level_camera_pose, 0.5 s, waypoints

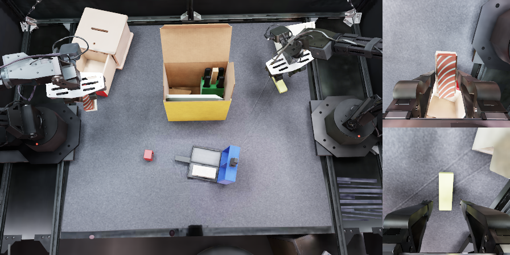R 296 960 461, 1 100 -1, 92 -1 39, 43. L -314 865 349, 1 100 10, -99 3 -17, 33. Camera 1010, -1 96 29, 100 1 0
R574740365501600499592499539043 L421716337501600510401503483033

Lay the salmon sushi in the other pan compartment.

R574740365501600499592499539044 L445722306495600506417500444000
